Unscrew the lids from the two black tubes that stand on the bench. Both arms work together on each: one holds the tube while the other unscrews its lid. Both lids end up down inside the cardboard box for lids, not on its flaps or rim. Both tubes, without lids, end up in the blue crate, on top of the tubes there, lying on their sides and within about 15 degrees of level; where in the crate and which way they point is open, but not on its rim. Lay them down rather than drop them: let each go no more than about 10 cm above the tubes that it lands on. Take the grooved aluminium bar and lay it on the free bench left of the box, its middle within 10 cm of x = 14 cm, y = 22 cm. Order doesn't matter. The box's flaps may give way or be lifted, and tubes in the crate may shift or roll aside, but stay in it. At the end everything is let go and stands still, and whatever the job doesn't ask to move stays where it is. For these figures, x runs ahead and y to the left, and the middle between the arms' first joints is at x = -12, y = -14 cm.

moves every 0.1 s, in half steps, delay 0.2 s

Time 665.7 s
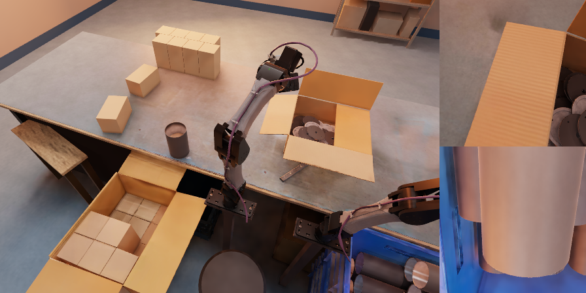C550 R691716305508600499465502406093 L553649455521563575597478491092

R461474549505460506500 L413442467521494505500
R463460550504458502500 L416446468520494507500
R465458553504458499500 L417452469519494509500
R463464557506456501500 L425456469517494510500
R462472560508458501500 L429458471517496510500
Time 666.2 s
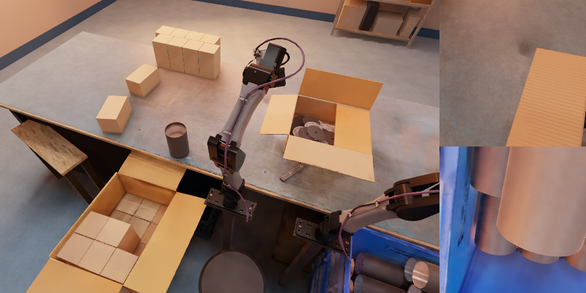C550 R688714312506600500484501401093 L537640453513554583598482496093

R463476565508458501500 L431456467519496509500
R464476569510458500500 L433452463520496507500
R465474571510458500500 L437450462520496507500
R466474575509458498500 L441448461522496506500
R463474577509458498500 L445444463523496508500
